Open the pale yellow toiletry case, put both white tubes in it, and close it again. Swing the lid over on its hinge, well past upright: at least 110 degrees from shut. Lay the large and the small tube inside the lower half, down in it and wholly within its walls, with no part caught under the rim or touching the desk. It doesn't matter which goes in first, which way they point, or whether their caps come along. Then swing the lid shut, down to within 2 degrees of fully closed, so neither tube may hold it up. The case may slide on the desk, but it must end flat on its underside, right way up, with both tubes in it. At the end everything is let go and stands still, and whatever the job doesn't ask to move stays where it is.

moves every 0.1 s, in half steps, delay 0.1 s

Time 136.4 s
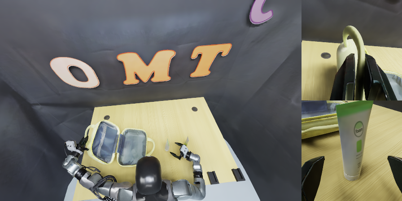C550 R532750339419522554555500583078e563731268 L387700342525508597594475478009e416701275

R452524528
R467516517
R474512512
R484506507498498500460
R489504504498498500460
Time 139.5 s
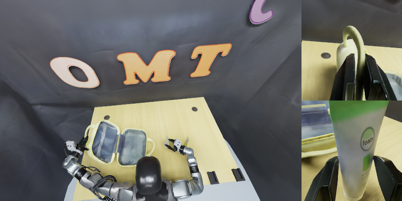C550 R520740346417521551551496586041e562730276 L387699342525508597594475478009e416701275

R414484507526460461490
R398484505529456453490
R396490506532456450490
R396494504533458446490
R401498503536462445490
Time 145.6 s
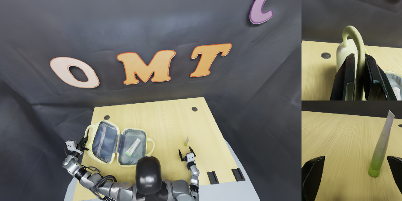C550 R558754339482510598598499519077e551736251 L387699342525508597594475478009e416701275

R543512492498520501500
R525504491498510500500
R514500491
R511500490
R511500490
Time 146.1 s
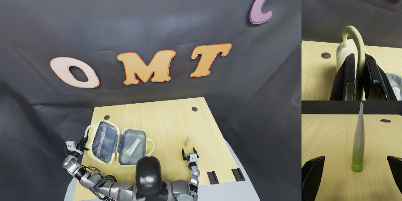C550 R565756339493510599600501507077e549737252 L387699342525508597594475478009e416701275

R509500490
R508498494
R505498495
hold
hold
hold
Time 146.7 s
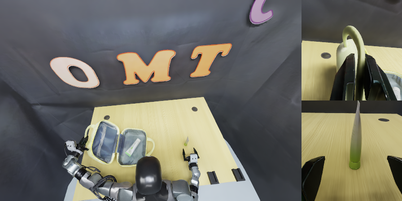C550 R566756338494511599600501506077e549737252 L387699342525508597594475478009e416701275

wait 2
R501500513
R500502527500504500500
R502510554
R500518572495506503500
R499524567495502503500
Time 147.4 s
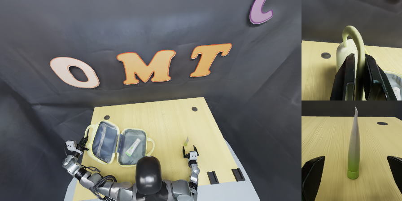C550 R566755345496509600600501504077e549738256 L387699342525508597594475478009e416701275

R496524552494500501500
R496518534
R494510525
R494508515498498500460
R494504509500498500460
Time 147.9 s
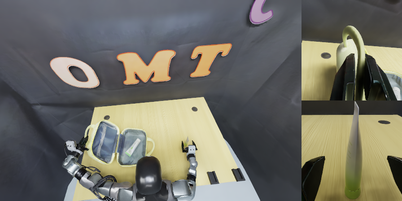C550 R567758354497511599600501503070e550739266 L387699342525508597594475478009e416701275

R493502504500498500460
R492500506500498500460
R492500506500498500469
R493500504500498500481
R493500504500498500481
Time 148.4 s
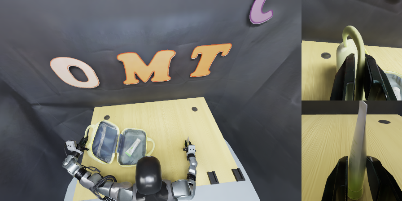C550 R566758354497511599600501503020e550739267 L387699342525508597594475478009e416701275

R495500503500500500481
R497488503500498500490
R501474504
R497450503504494499490
R495434503507494497490
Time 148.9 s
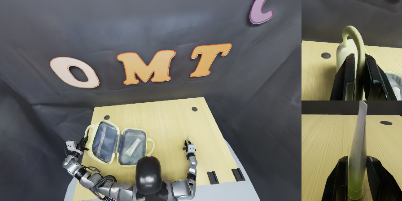C550 R566756355495512599600500505020e551739267 L387699342525508597594475478009e416701275

R493438503506494499490
R494450501506496501490
R498472500
R504484499
R507492497
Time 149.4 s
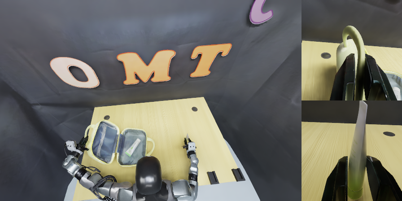C550 R563747356491509599600499509020e553738265 L387699342525508597594475478009e416701275

R507492497
R507492497
R507494497
R505496497
R502498499
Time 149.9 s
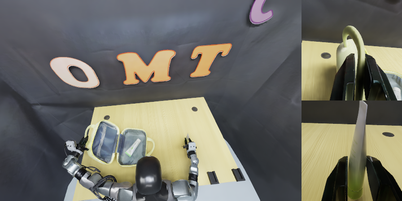C550 R564746356491509599600499509020e553738265 L387699342525508597594475478009e416701275

hold
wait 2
R483496502499490496490
R466492504500480492490
R427488505497462485490
R398490507495448478490
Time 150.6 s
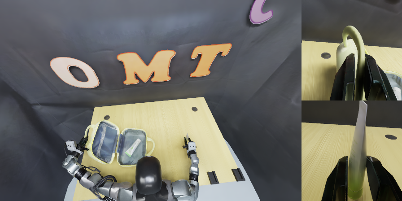C550 R561745356485508599599496515020e554737266 L387699342525508597594475478009e416701275

R378488504494438472490
R371494498492434471490
R370494494495434470490
R370492492495436470490
R371492488497438469490
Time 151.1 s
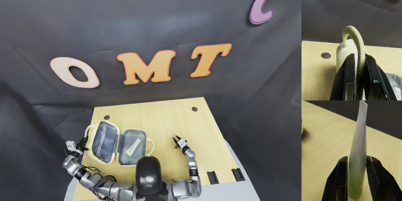C550 R535741356444517581579480558020e559733272 L387699342525508597594475478009e416701275

R370492486498438467490
R371494480499438463490
R374496477499440463490
R377500471499442459490
R380502470500444457490
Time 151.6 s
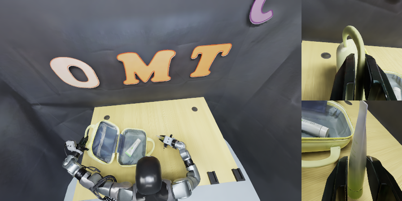C550 R506736352419534547535464586020e558728287 L387699342525508597594475478009e416701275

R385504467503446453490
R389508464503450451490
R400516462504454448490
R406518463507458444490
R418528462510464441490
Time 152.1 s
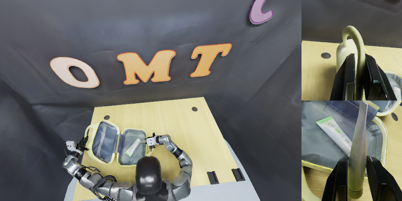C550 R479734343421560513481456588020e547719304 L387699342525508597594475478009e416701275

R429538463513468437490
R447556465512476433490
R458566468512482431490
R480590471512494431490
R493606476513502429490
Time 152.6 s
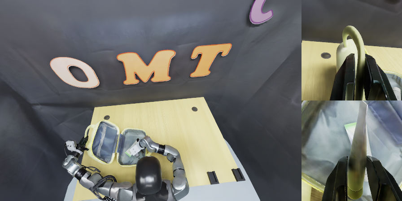C550 R463744331455589501441469574020e526709312 L387699342525508597594475478009e416701275

R503604495513508445490
R509590514515510462490
R512566527515512479490
R507548522513508489490
R505530522512506495490
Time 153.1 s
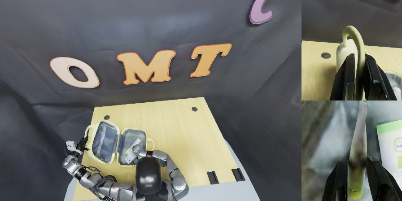C550 R462764326484599506435485574020e511711307 L387699342525508597594475478009e416701275

R504520519509504496490
R505510515507502496514
R507506512505504495514
R508502510505504495511
R504498511505502497500
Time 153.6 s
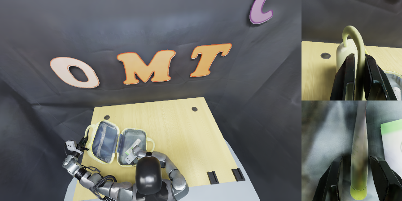C550 R462768328485599509436484575032e509713305 L387699342525507597594475478009e416701275

R502498511
R502498509
R502496509
R501496506
R497496503
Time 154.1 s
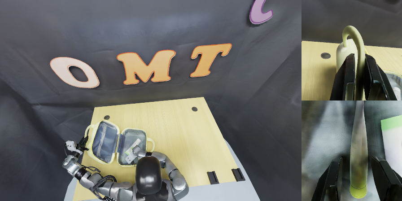C550 R462768329486599510436484575033e509713305 L387699342525507597594475478009e416701275

hold
hold
hold
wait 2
R500490500 L508496502501500504500
R500480498498498500500 L513490505502502509500
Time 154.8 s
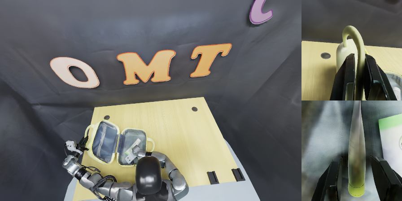C550 R462768329487599511436483575033e509712305 L387699342525508597594475478009e416701274

R501452496493492503500 L535476508502504517500
R503428495489490504500 L549470511503506521500
R501396502490478514505 L570464508503506530500
R498378508491468522505 L581462507503508530500
R497366520499460531507 L590460501504506536500
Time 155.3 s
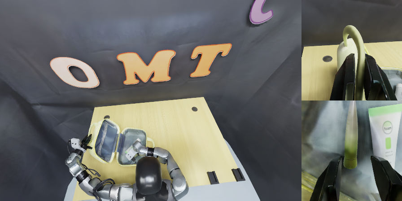C550 R465753332484598508431483570036e514706310 L396695343525512596597491476009e415704269

R495362521505458538505e558434526 L593460499507504539500
R496360526512462544506e561438519 L604466496508504543500
R496360524516464547500 L611470493507506547500
R493362523523466553500 L617478491507506549500
R495354530528470556500 L615486490507504549500
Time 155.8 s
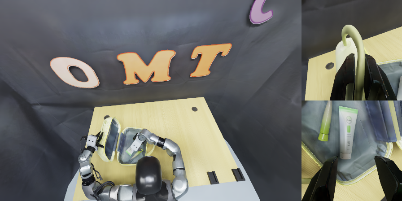C550 R466724341457589511423457548045e527693315 L418689343524518595593522472009e415707266

R493354531533472561500 L615498490509504549500
R491356531534476564500 L613506490509504549500
R481376530532480563500 L603516491508504545500
R471392528529482562500 L592520493509504541500
R472422524522488548500 L563520496506500528500
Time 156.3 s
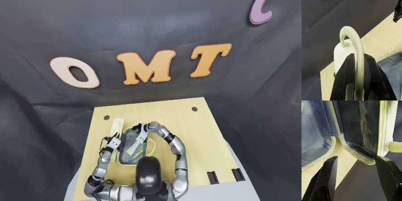C550 R464697349421559518444419520045e534690315 L444690341522523595576556468009e415703268

R477446517514492536500 L537516499504498517500
R488468507507494522500 L514506501505498505500e502498511
R497478503504498511500 L501500504e500508508
R500482500503498507500 L495496505
R500484498 L490494508
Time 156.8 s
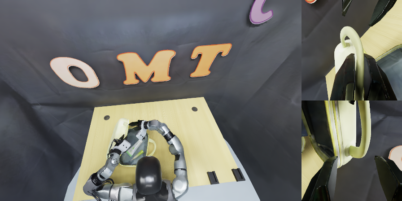C550 R460690352412543519459410510045e531690315 L452693339521524595568566468009e415699270

R500486498 L488494507
R500486498 L488494507
R500488498 L488494505
R500492498 L491496504
R500494498 L493496503
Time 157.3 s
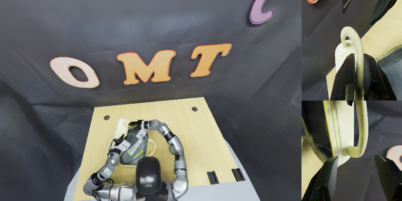C550 R460689352411541519460409509045e531689315 L452693340521523595568566469009e415699270

R500496498 L496498501
hold
hold
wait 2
R489500504502502499500
R478502507507504497500
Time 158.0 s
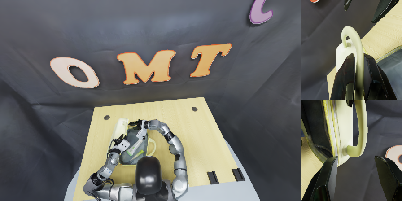C550 R460688352410540518461408509045e531689315 L451693340520522595569566470009e415700270

R457510517509508496500
R445522526510510494500
R450528527505508495500
R467532527503506495500
R483530521499504494494
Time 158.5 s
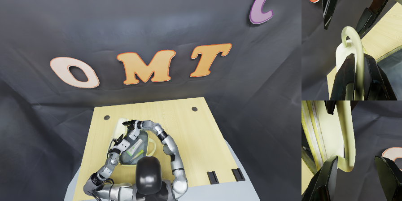C550 R449688353410538522462408505045e522686314 L451693340520522595569566470009e415700270

R492526515499504494494
R500520510499504494488
R503516507501502494488
R501514502501500494488
R501512502501500496488
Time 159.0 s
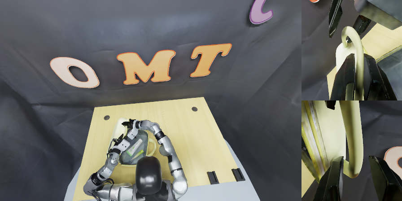C550 R447691355411539523461408506028e517685312 L451693340520522595569566470009e415700270

R501512502501500494488
R500510502503500497488
R500506502502502499491e505506503
R500502500502502500493
R500500500500500500495
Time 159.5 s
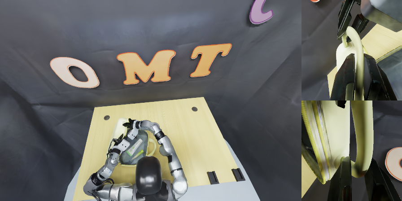C550 R447692355411540523460409506013e516685312 L451693340519522596569566471009e415700270

R498500500500500500495e496498499
R500500500500500500504
hold
hold
hold
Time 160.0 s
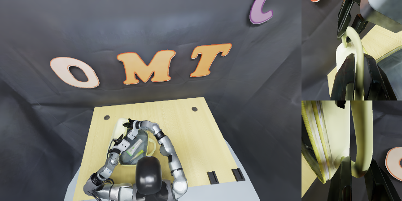C550 R447692355412541523460409506013e517685313 L451693340519522596569566471009e415700270

hold
L502500500498500500530
L502500500498500500530
L496506501496498501518
L493506503
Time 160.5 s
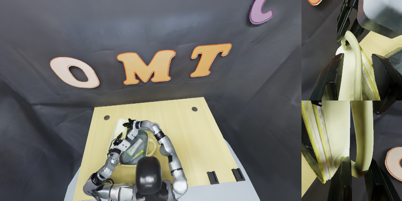C550 R447692355412541523459409506013e517685313 L452692340521522595569566470036e415699270

L494504501
L496502501
L496500501
L497496493
L498494483
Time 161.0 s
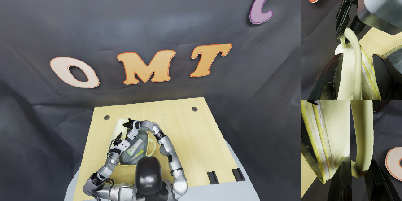C550 R447692355412541523459409506013e517685313 L451693340520523595569566470037e415699270

L495490462
L492492445
R516506500500496502500 L488488436
R533510500500494502500 L489486434
R565526493501488504500 L494492447e496500472
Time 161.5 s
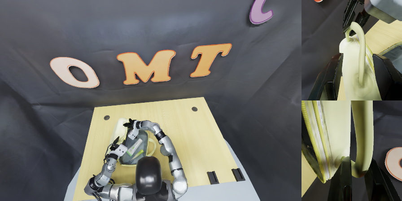C550 R449693355411540522460409505012e520687313 L448690331519522596570566471037e415703269

R590540486503484507500 L499498461e497498469
R601554481509484512504 L503496478
R593556472514484518504 L509488488504504499500
R586562473520486519500 L507500496
R579570478521488517500 L504504499
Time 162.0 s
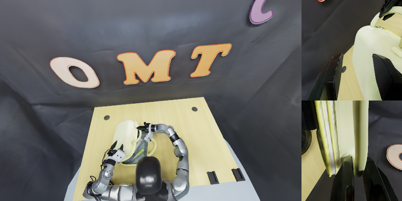C550 R471705355407530518469405499009e541699314 L447689325519522596569566471037e415702265

R566574481521490515500 L504502499e499498479
R559578483518492512500 L504502499e500496475
R551582485516496512500 L502494500
R548588487514496510500 L502488500506502501500
R541596493515500508500
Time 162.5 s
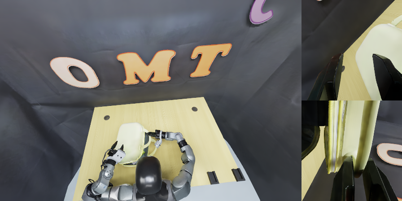C550 R485721352402512518485402486009e551710308 L447689325519522595570565470037e414702262

R537604500515502508500 L500506500
R530606503512506503500 L500504500
R530606505509506496500 Le501496480
R526588504506506493500 Le501496480
R520578503505506489504 L502494500
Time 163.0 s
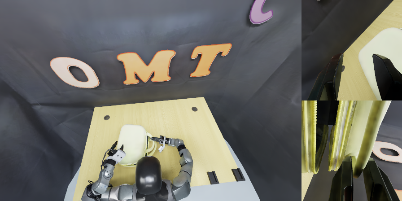C550 R491738351402499519496403476011e548717305 L447690325519524595569565469037e414702261

R516556502503504488500 L502490499
R512544501503504488500
R510532500501502488520 L500506500
R506524501500502490520 L500504500
R500508500499502498512
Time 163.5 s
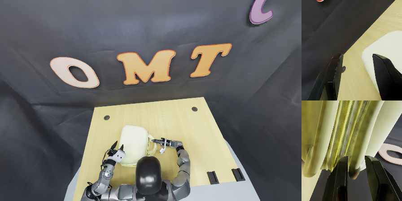C550 R493747351402504520491404474025e545719306 L447689325519523596569566471037e414701260

R502506500
R502504500
R501502502
hold
hold
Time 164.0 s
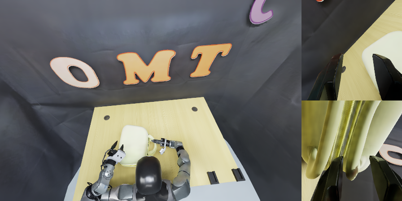C550 R493748351402505520490404474031e545719305 L447689325519523595569566470037e414701259

hold
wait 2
R506500499
R513500499
R528500494
R541504491
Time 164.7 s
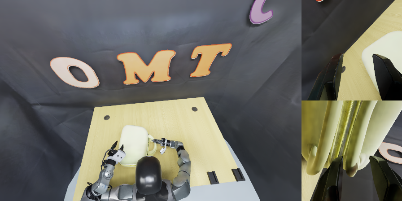C550 R495748351403504522490404474031e546719305 L447689325519523595569566470037e414701259

R555504484
R560502481
R552504479
R539504482
R522504487
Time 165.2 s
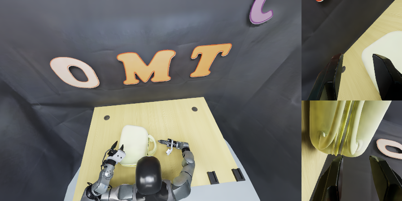C550 R506747349403504523490404474031e551718303 L447689325519523595569566470037e414701259

R510506492
R504508493
R503508495
R503508497
R503506497
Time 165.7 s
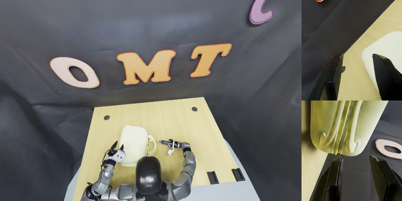C550 R508747348403503522491404474031e553717303 L447689325519523595569566470037e414701259

R503506497
hold
hold
hold
hold
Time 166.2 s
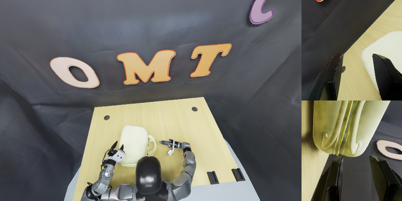C550 R508747348402505521490404474031e553717303 L447689325519523595569566470037e414701259

hold
hold
hold
hold
hold
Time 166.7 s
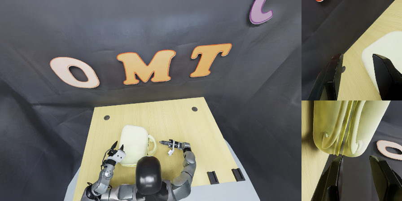C550 R508747348402505521490404474031e553717303 L447689325519523595569566470037e414701259

hold
hold
hold
hold
hold
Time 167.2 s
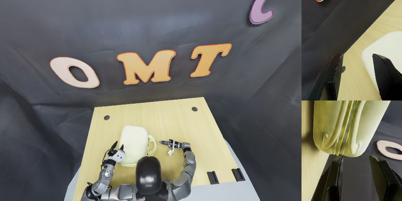C550 R508747348402505521489404474031e553717303 L447689325519523595569566470037e414701259

done
